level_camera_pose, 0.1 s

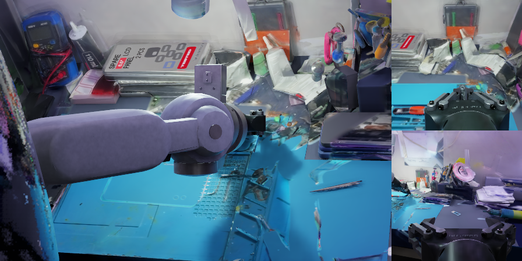R 153 738 516, 8 27 96, 100 -1 -8, 102. L -99 835 932, 19 65 74, 97 0 -25, 11. Camera 852, -16 66 73, 97 23 0
R538684379508527596600499492102 L475709483519565574597500475011

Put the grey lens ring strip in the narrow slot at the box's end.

L475708483519564574597500475024
